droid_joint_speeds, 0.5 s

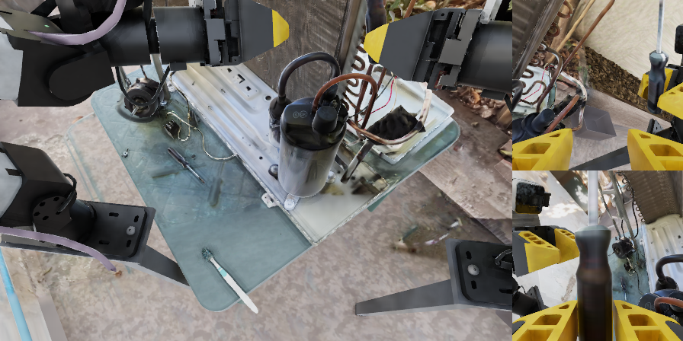R joints 36 47 18 12 -25 28, 197 -76 480, 45 85 -27, 64 -52 -56, 21. L joints -37 64 20 29 30 -35, 218 44 470, 38 -90 -24, -62 -43 66, 35. Camera -89 7 722, 44 12 -89, 13 -99 -7

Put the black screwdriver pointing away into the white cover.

[-0.71, -0.14, 0.31, -0.85, -0.50, -0.57, 1.00, 0.21, 0.22, 0.02, -0.15, 0.32, 0.52, 0.55]
